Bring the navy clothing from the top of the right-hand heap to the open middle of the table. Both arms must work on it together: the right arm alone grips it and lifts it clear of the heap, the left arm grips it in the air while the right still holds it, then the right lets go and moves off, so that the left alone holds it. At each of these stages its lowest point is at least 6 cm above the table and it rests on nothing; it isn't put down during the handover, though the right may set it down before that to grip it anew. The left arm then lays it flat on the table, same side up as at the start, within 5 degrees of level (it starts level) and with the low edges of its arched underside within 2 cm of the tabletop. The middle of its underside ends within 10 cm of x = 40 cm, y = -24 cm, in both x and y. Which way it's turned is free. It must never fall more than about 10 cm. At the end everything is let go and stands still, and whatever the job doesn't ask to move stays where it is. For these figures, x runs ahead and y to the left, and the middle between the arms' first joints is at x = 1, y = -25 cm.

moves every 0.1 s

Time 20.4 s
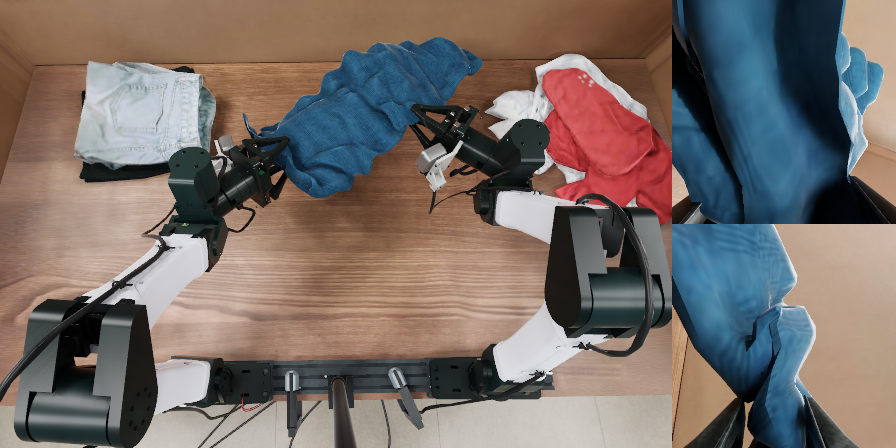C572 R533641348415496552511401510027 L480652335568525569500406534057

L502491507502500498460
L502491506501500499460
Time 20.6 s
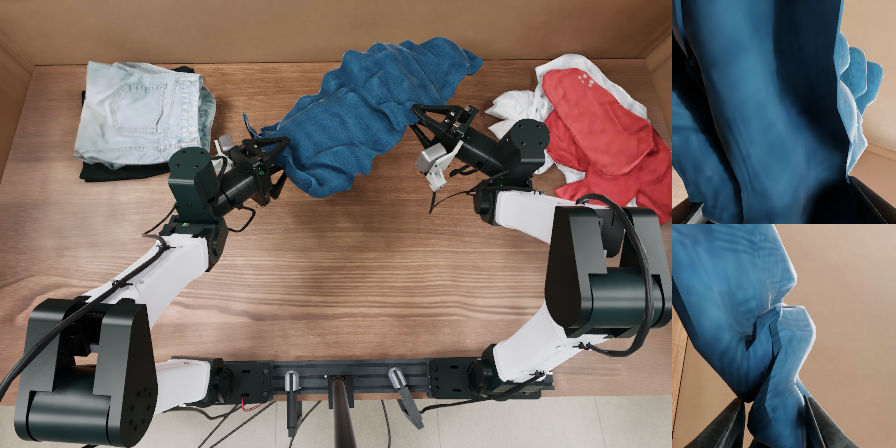C572 R533641348415496552511401510027 L480652335568525569500406534056

L502491506501500499460
L502491506
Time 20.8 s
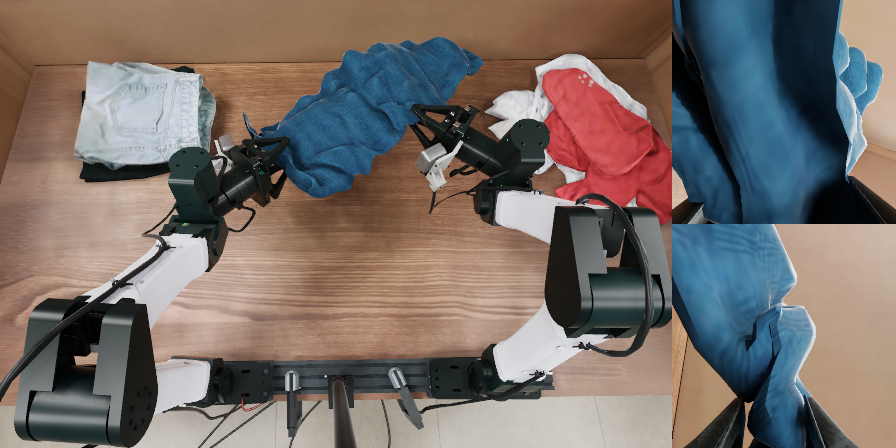C572 R533641348415496552511401510027 L480652335568525569500406534055

L502491506
L502491506
L502491506
L502491506
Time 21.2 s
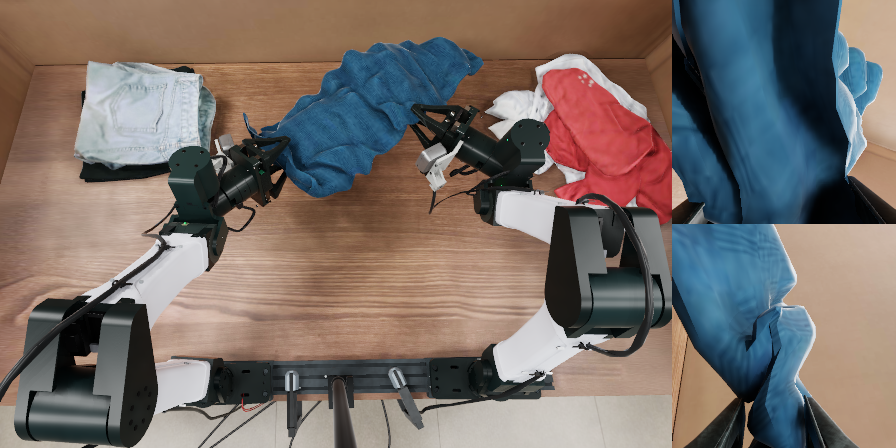C572 R533641348415496552511401510027 L480651335568525569500406534055

L502491506
L502492505
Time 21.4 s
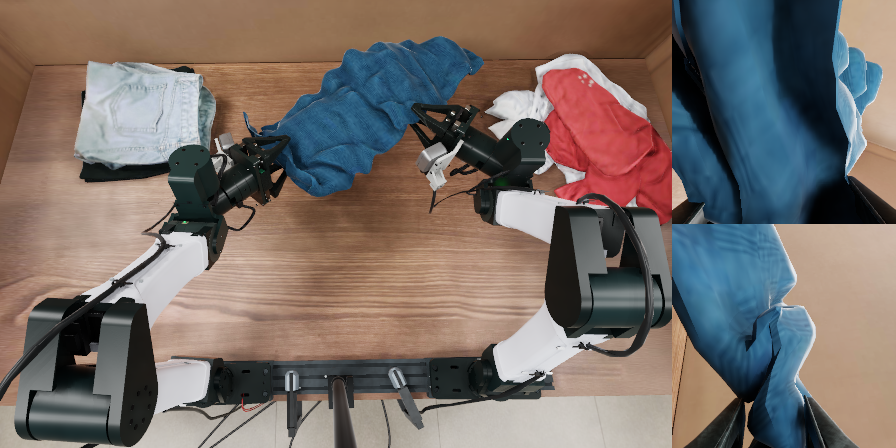C572 R533641348415496552511401510027 L480651335568525569500406534055

L502493504
L502493504
R500500499500500500540 L502493504
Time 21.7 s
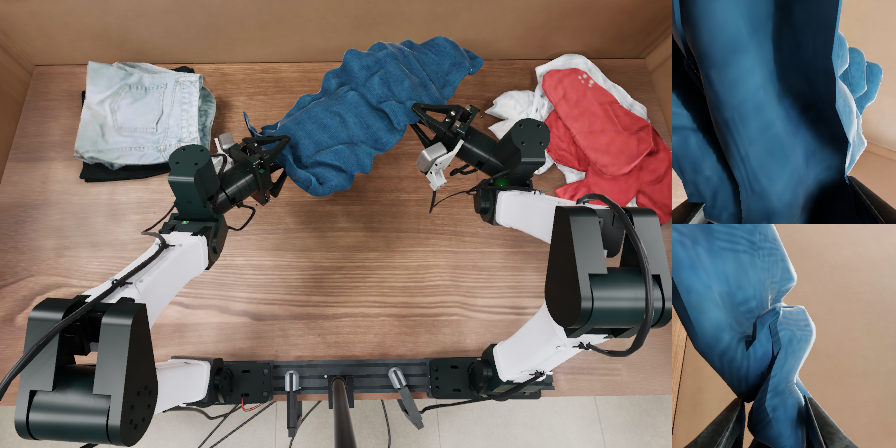C572 R533641348415496552511401510032 L480651335568526569500406535055

R500500499500500500540 L502493504
R499501499500499500529 L502492504
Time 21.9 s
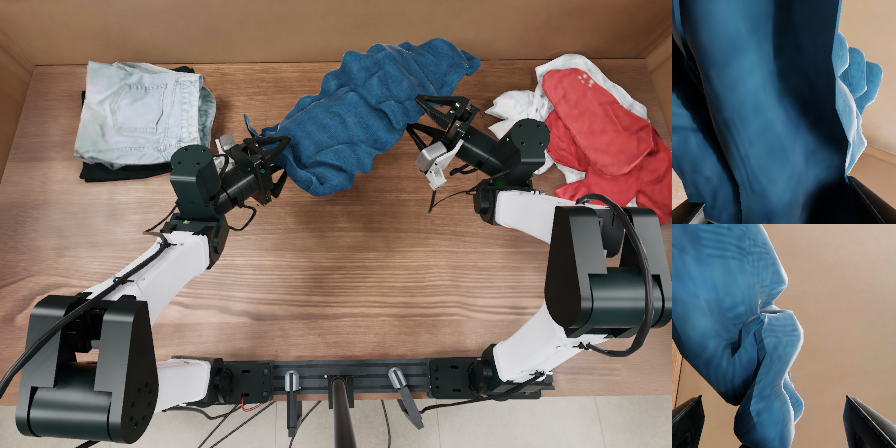C572 R533641348415495553512401510065 L480652336567527569500407536055

R500501498 L502489503503500499490
R500502498 L502489502504501499490
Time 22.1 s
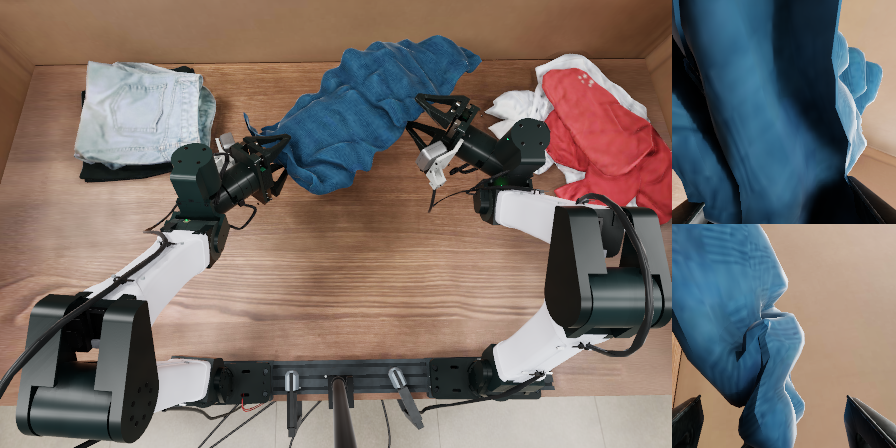C572 R533640348415495553512401510065 L480652336567526570499407536055

R500503498 L501491501503501499490
R500503498 L501491501503501499490
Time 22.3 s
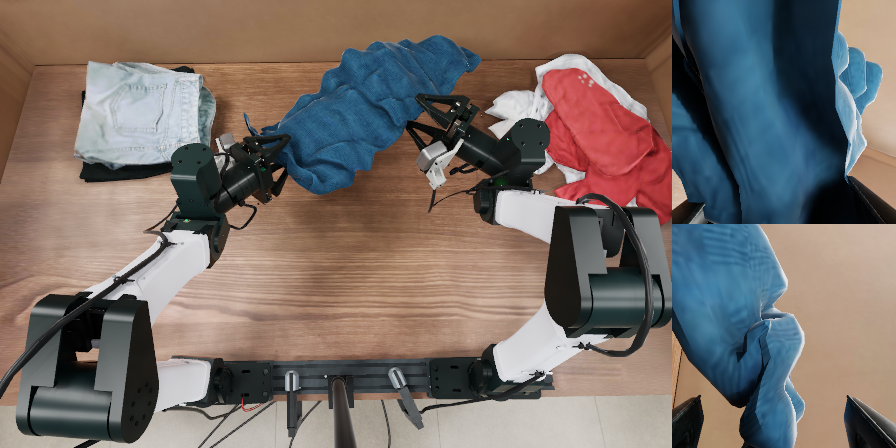C572 R533640348415495553512401510065 L480652336567526570499407536055

R507503493500501498500 L501491501504501499490
R514503488501502496500 L501491501504501500490
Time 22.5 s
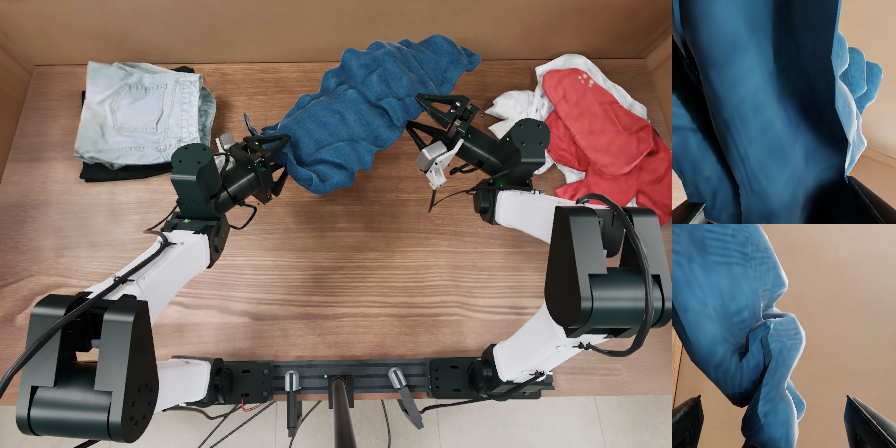C572 R533640348415495553512401510065 L480652336567526570499407536055

R525502478502506495500 L501491501504501500490
R534500470504509493500 L501492500504501500490
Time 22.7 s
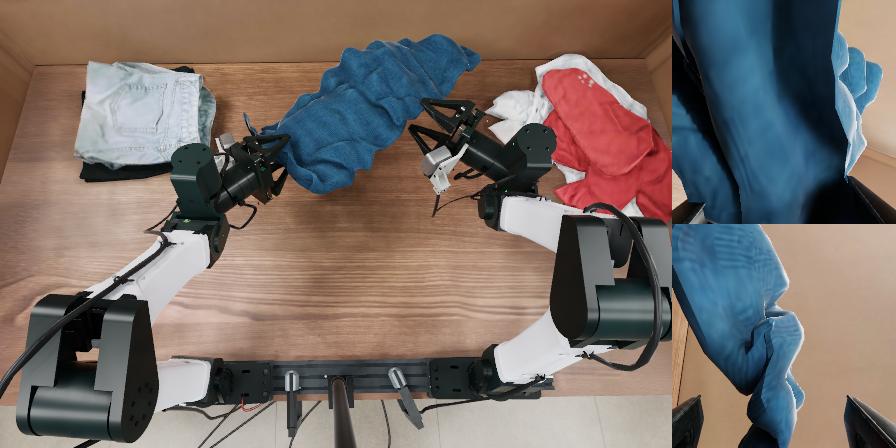C572 R536640345417496555511401510065 L480652336567526570499407536055

R531500473503509494500 L501492500503502500490
R529500472503510494500 L501492500503502500490
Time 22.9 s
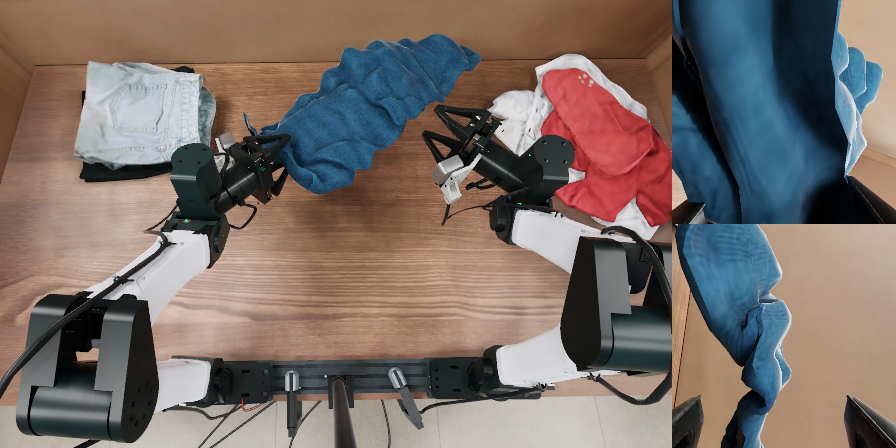C572 R540638342419497559509401508065 L480652336567526570499407536055

R529503469501512494500 L501491500504502500490
R528504472500512495500 L501491500504502500490
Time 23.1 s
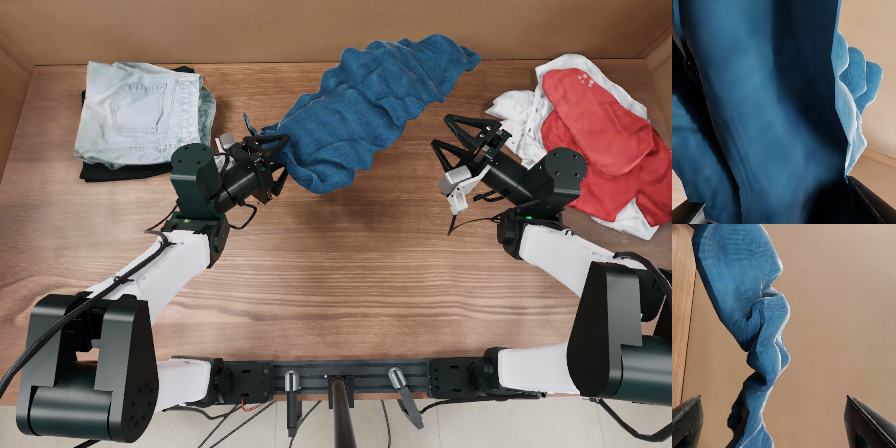C572 R545638336423499564508401507065 L480652336567526570499407536055

R528500471501514495500 L501491500504502500490
R530502469499515496500 L501491500504502500490
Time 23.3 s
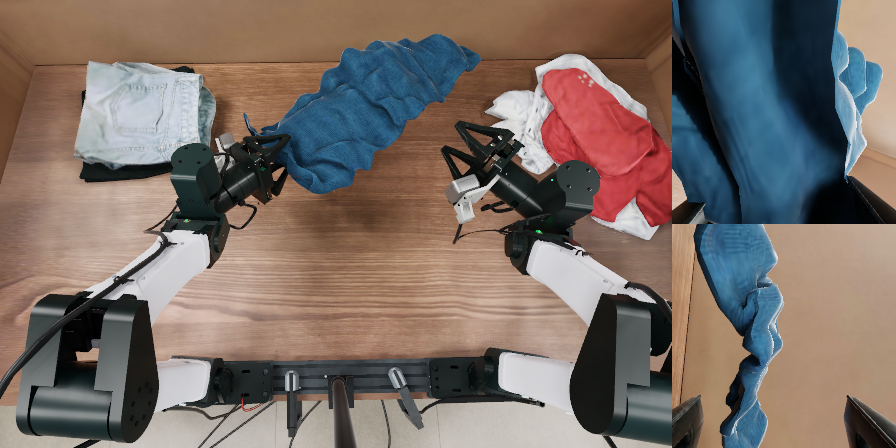C572 R549636332428500569507401507065 L480652336567526570499407536055

R528503471499515496500 L501491500503502499490
R527501470500516496500 L498492497505503500490
